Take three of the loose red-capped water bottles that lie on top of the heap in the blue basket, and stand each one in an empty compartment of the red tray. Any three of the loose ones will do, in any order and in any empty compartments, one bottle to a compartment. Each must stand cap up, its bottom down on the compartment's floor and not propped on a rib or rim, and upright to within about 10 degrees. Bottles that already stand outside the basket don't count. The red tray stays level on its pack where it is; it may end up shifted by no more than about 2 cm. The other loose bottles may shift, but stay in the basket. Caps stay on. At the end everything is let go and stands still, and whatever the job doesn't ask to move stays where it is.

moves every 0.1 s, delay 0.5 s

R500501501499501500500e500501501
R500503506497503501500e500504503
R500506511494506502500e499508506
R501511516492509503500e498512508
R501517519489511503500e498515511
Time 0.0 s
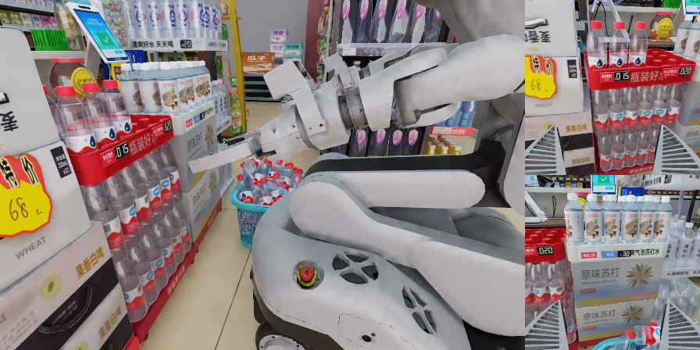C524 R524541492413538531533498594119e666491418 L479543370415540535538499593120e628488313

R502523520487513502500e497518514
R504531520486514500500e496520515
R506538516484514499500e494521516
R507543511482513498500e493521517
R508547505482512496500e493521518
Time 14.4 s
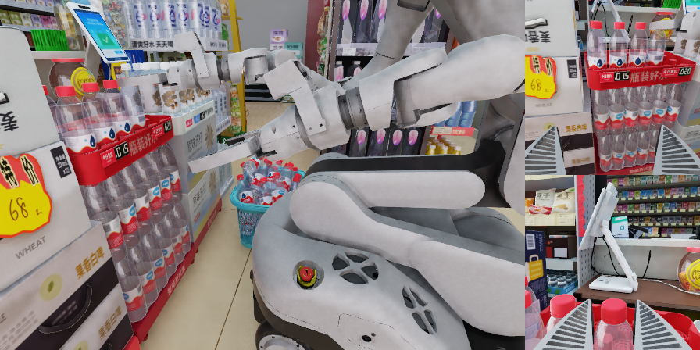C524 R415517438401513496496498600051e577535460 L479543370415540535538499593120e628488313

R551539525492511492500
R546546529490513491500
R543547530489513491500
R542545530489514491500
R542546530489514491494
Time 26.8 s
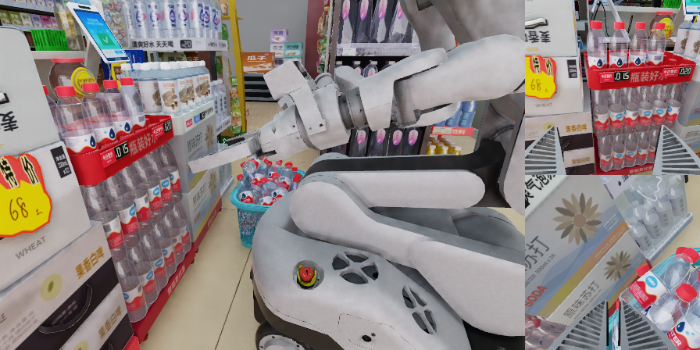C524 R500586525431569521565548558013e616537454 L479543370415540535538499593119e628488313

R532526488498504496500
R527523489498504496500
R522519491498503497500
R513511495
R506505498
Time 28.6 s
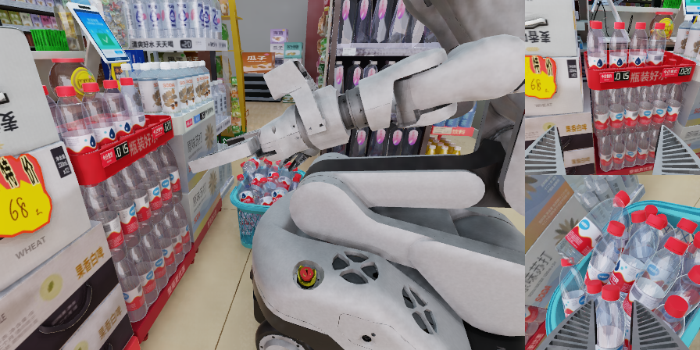C524 R525612517444578527579541545043e630532438 L479543370415540535538499593119e628488313

R489508504
R493504502500500500460
R496500501500500500460
R498499501501500500470
R498499501501500500470
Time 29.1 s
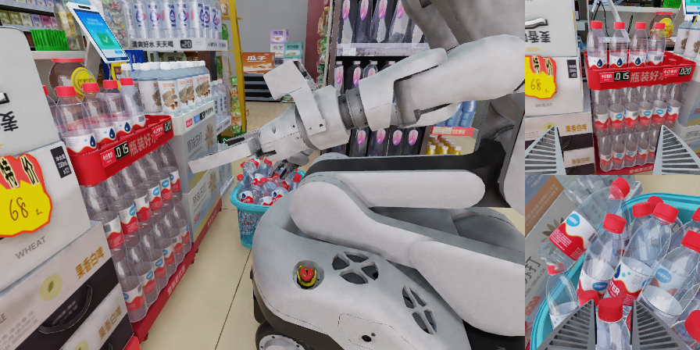C524 R517622522445578530581541542043e621535441 L479543370415540535538499593119e628488313

R499499501500500500470
hold
hold
hold
hold
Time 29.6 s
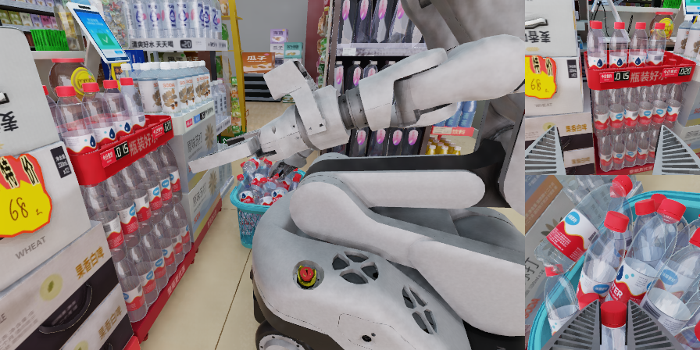C524 R515624522445578530581541542031e619536441 L479543370415540535538499593119e628488313

R499492502503500501490
R499486503507500501490
R500480501510500502490
R501478498511500502490
R502477493514501503490
R503476488516501503490
R504476483517500503490
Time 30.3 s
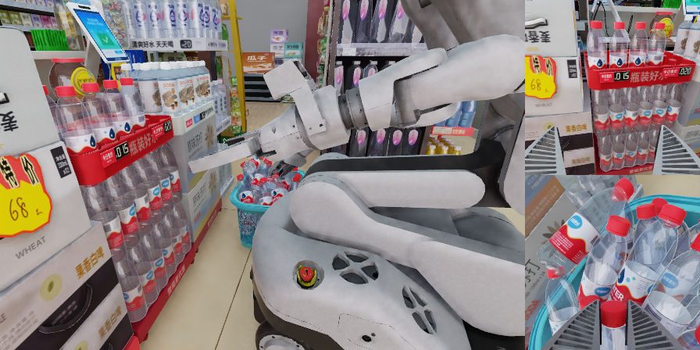C524 R514622523445577533581540543031e620535440 L479543370415540535538499593119e628488313

R505475483518500503490
R503471480517501503490
R501467478517501503490
R495460478514501502490e513490491
R491456479510500501490e512493496
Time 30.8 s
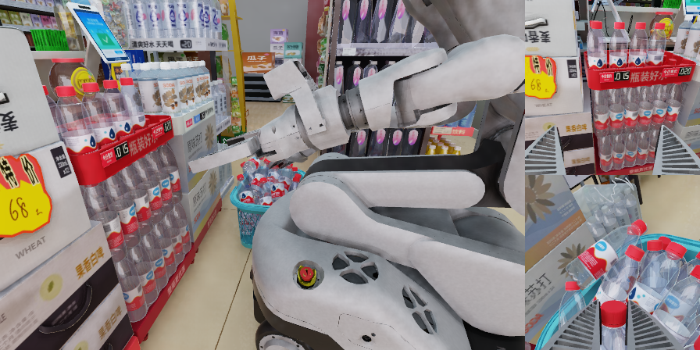C524 R514610520442564551579531552031e628531431 L479543370415540535538499593119e628488313

R488455484508500502490
R490460485507500502490
R495478490504500501490
R499494497
hold
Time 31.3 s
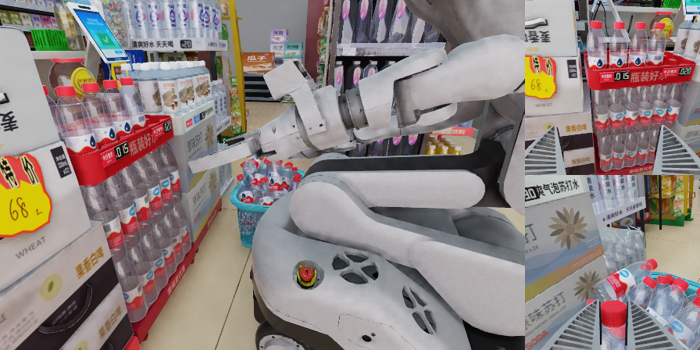C524 R512593510440544567579518559031e634524422 L479543370415540535538499593119e628488313

hold
hold
hold
hold
hold
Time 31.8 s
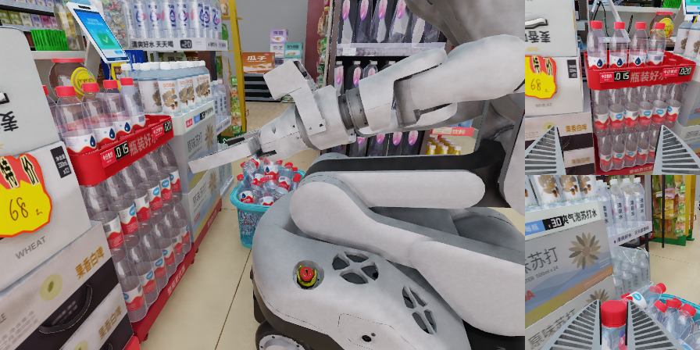C524 R509581505439538570578515561031e636523420 L479543370415540535538499593119e628488313

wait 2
R492490494501497500490
R483480487502494501490
R475472482503492501490
R472469480503490501490
R467464478503489502490
R465461477504488503490
R463459476504488503490
R463459476505488502490
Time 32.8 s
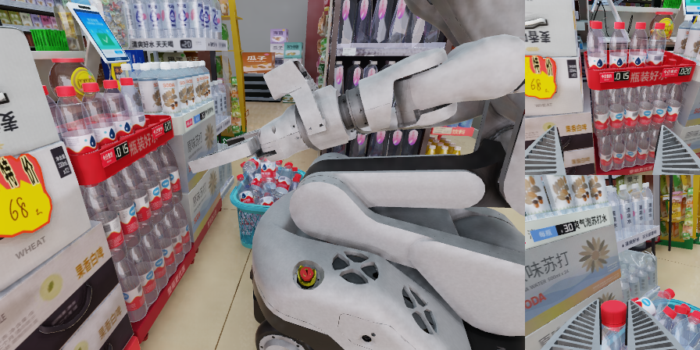C524 R504576502435536567575514565031e637523421 L479543370415540535538499593119e628488313

R463458476505488503490e491513519
R464458476504488503490e487514520
R463458475504488503490
R463458474504488503490
R463457475504488502490
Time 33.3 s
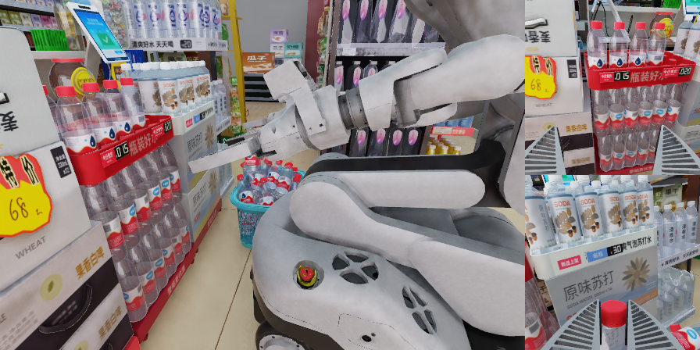C524 R488558490422530555560512579031e636525425 L479543370415540535538499593119e628488313

R463457476504488502490
R463456476504488503490
R463456474504488504490
R463456474504488503490
R464456474504488503490
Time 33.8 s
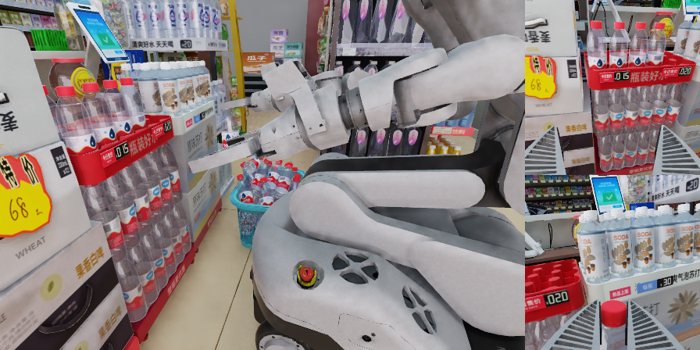C524 R471539477411523539542509590031e629531433 L479543370415540535538499593119e628488313

R464455475504488503490e450506523
R464455474504488503490e448503523
R468459478504490503490
R471464480504491503490
R483478487502494502490
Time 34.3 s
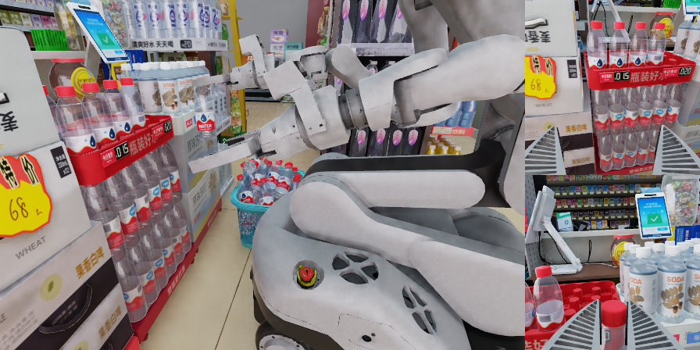C524 R453519464404518522522503597031e611537440 L479543370415540535538499593119e628488313

R494490495
hold
hold
hold
hold
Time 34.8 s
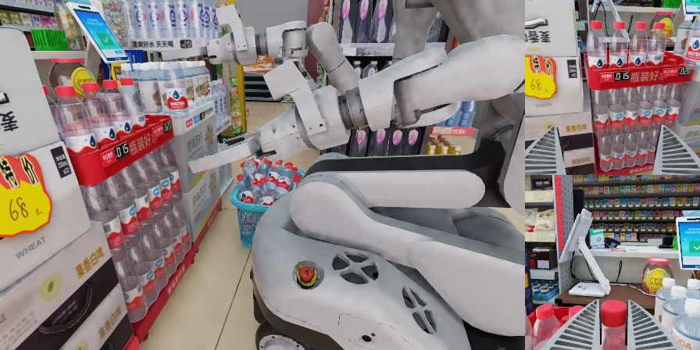C524 R438501454401513506505498600031e589538448 L479543370415540535538499593119e628488313

hold
hold
R487500501
R473499502
R467495503
R466492502
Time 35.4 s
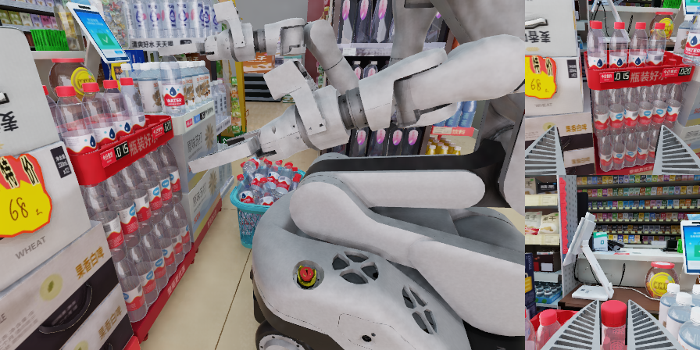C524 R437500453401512504504498600031e586537449 L479543370415540535538499593119e628488313

R466495502
R467496502
R476508501
R485519501
R493516500
R499517500
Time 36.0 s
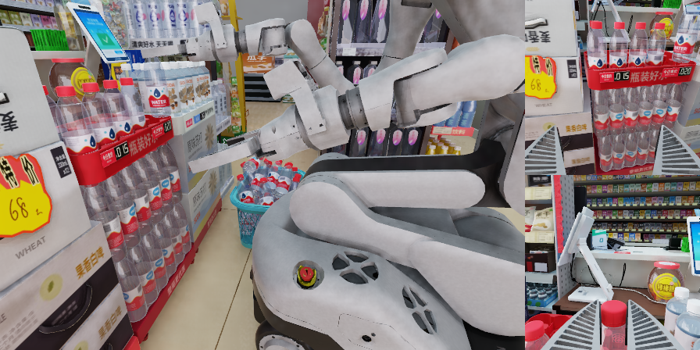C524 R424501454401514504504498600031e577535449 L479543370415540535538499593119e628488313

R501518500
R501521500
R501515500
R501512499
R501511499
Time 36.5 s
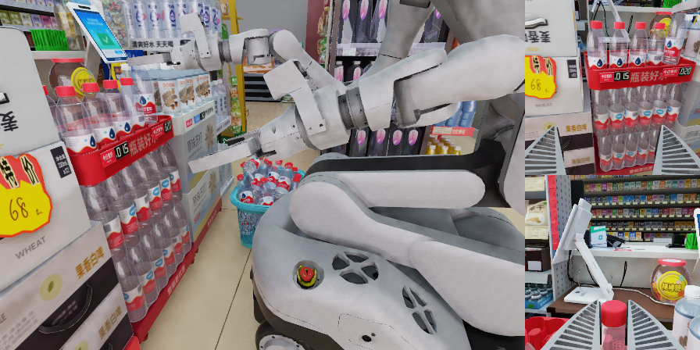C524 R415507454401513504504498600031e573533450 L479543370415540535538499593119e628488313

R501510499
R501507500
R501506499
R501506499
R501507499
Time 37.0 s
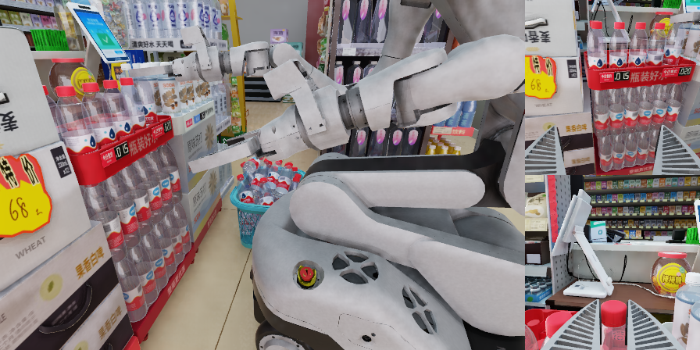C524 R415513454401513504504498600031e576534450 L479543370415540535538499593119e628488313

R501506500
R501504499
R500502499
R501502499
R501502499
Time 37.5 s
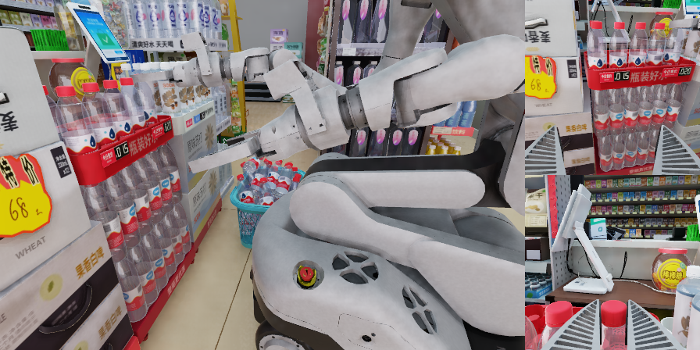C524 R415517454401513504504498600031e578535450 L479543370415540535538499593119e628488313

R501502499
R501502499
R501502500
hold
hold
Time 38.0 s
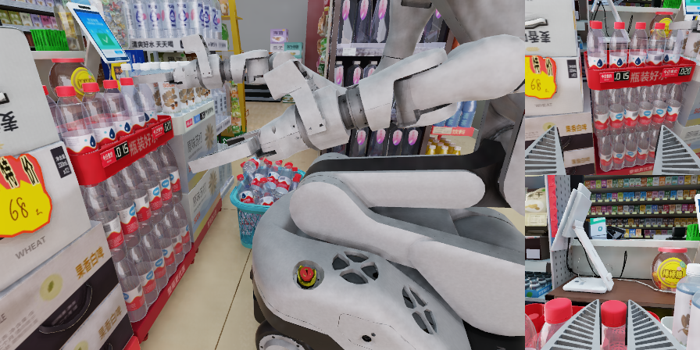C524 R415518454401512504504498600031e578535450 L479543370415540535538499593119e628488313

hold
hold
R500501500500500500522
R500501500500500500522
R500501500500500500520
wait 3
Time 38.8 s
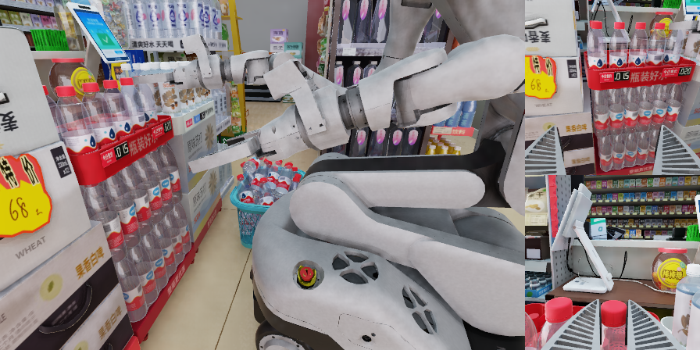C524 R415518454401512504504498600031e578535450 L479543370415540535538499593119e628488313

hold
R513498499
R526497498
R539500499
R545502501499501499500
R551511510497504498500
R555519517495506498500
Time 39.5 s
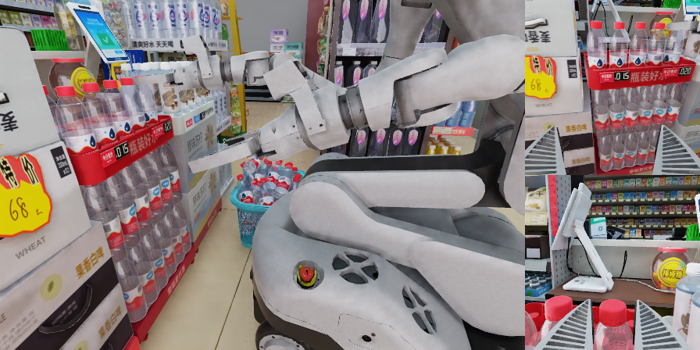C524 R416518454401512504504498600051e580536450 L479543370415540535538499593119e628488313

R552531524492508498500
R547537530489509498500
R545540532488509498500
R544539532488510498500e546489487
R544539532488510498494
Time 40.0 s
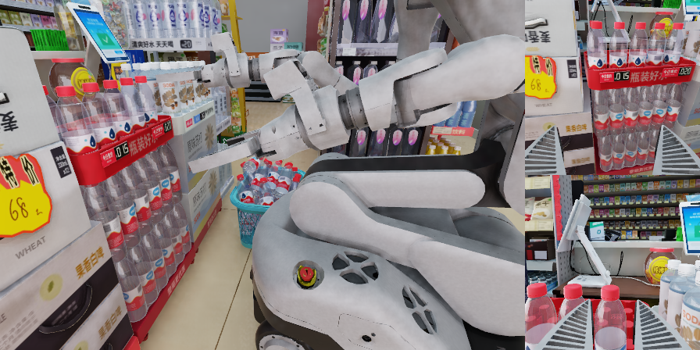C524 R436518456401512506507501600051e598538449 L479543370415540535538499593119e628488313

R544539533489510498494
R544540532488510498500
R543540531488510498500
R543540532488510498500
R544539532488510498500
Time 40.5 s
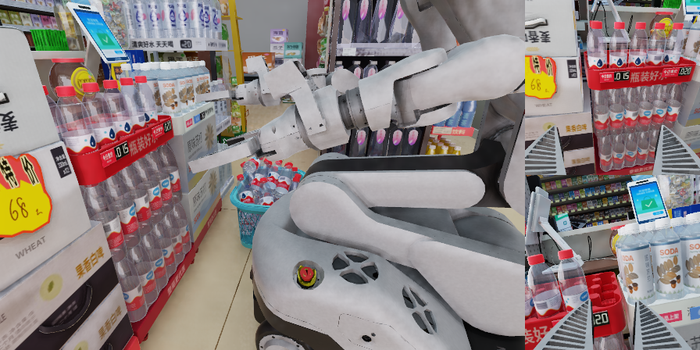C524 R459535471403517520522518596050e623535442 L479543370415540535538499593119e628488313

R544539532488510498500
R544539532488510498500
R544539533488510498500
R543538533489511498500
R543538532489511498500
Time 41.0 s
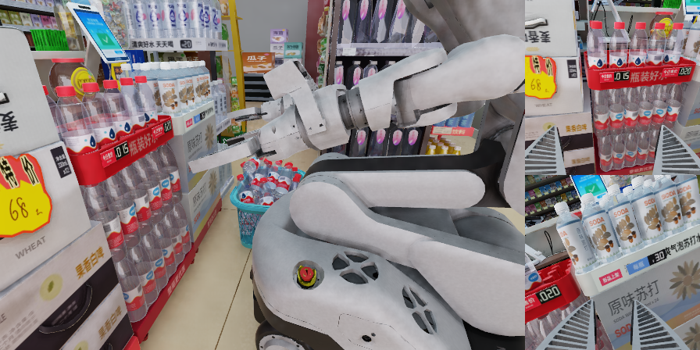C524 R480553488408524532539536585045e638528434 L479543370415540535538499593119e628488313

R543538532488510498500e507494498
R543537532488510499500e506496501
R542536532489510499500
R543537532489510498500
R542538532489510498500
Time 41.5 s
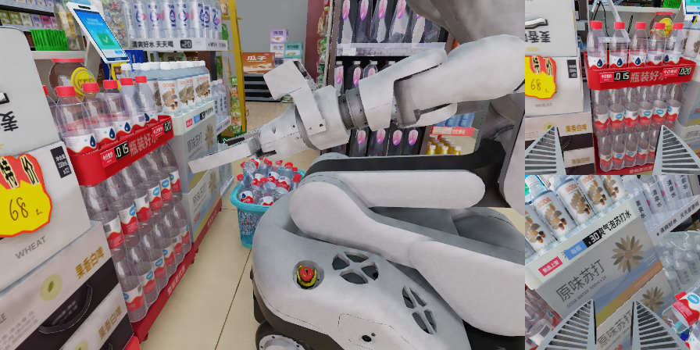C524 R501572504416535542554550568045e644522428 L479543370415540535538499593119e628488313

R540538529489509498500
R538535528489509499500
R532530525490508499500
R528527522492507499500
R523523519493506499500
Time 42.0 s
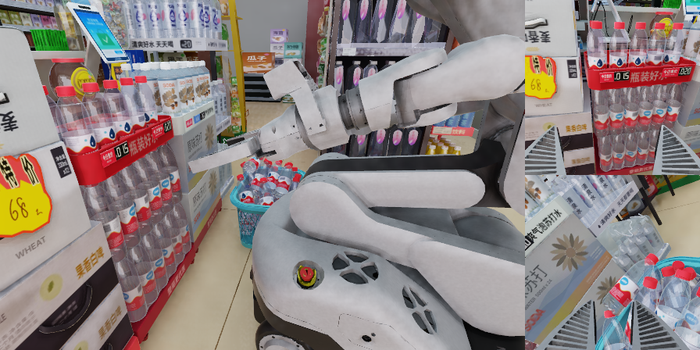C524 R523590521425546548566560546045e646521429 L479543370415540535538499593119e628488313

R520519516494505500500
R510510509496502500500
R501503503
R498499501
hold
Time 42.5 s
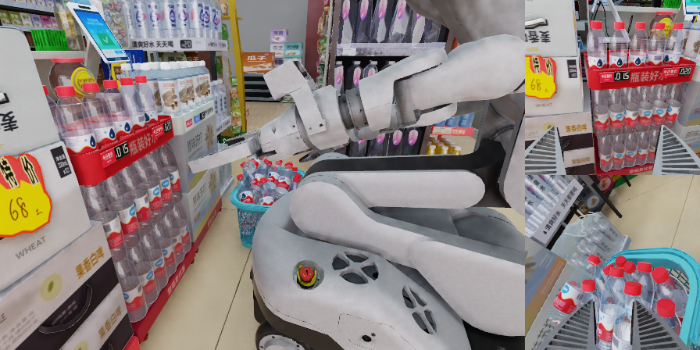C524 R541606535434556550573564525045e644523432 L479543370415540535538499593119e628488313

hold
R491507508
R482515515
R478518518
R476516518
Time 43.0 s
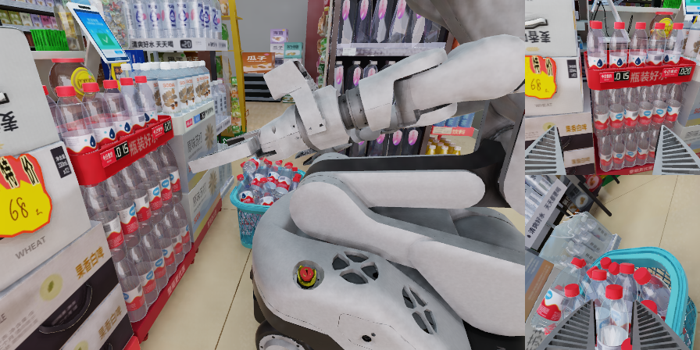C524 R545610538435558549574565520045e643525434 L479543370415540535538499593119e628488313

R478513515
R481511513500500501500
R486509510
R488506508
R493502504500500500460
R496499502500500500460
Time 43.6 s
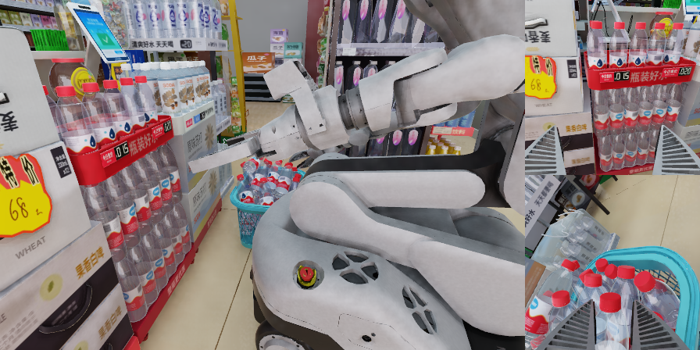C524 R538618545436559549574565519045e635530441 L479543370415540535538499593119e628488313

R499500500500500500470
R499499500500500500471
R499499500500500501471
hold
hold
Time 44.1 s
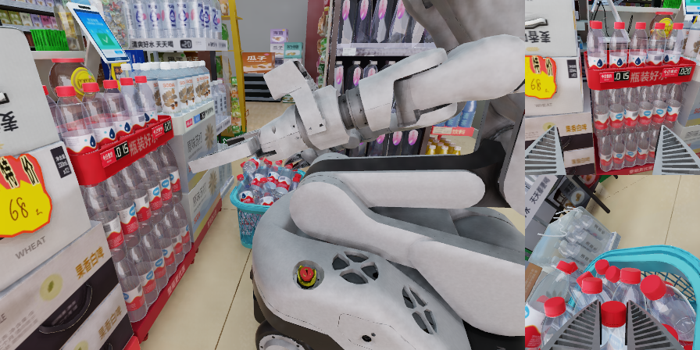C524 R533622549435558549573565519030e630533445 L479543370415540535538499593119e628488313

hold
hold
R503491508
R506483517
R508472526
R507466526
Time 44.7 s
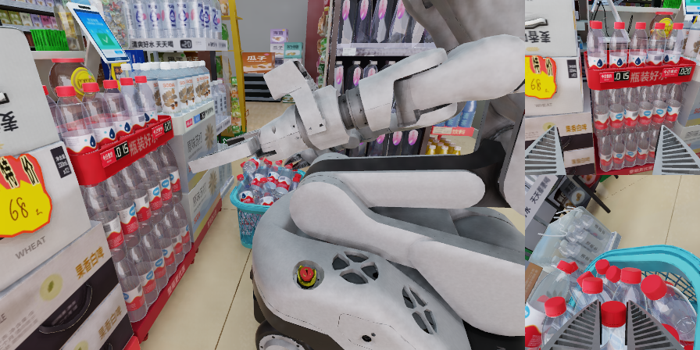C524 R532622549435558549573565519030e630533445 L479543370415540535538499593119e628488313

R498455516
R490448505
R479449489504497500490
R474452480506495500490
R471457473507494500490
R471459472509493500490
